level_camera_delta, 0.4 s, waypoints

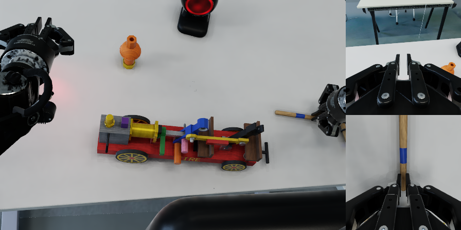R 520 865 430, 2 98 20, 8 -20 98, 10. L -139 641 470, 1 47 88, 100 0 -1, 15. Camera 883, 15 89 42, 99 -16 0

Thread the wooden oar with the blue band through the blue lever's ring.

R500497498499500500490 L500500500500500500501
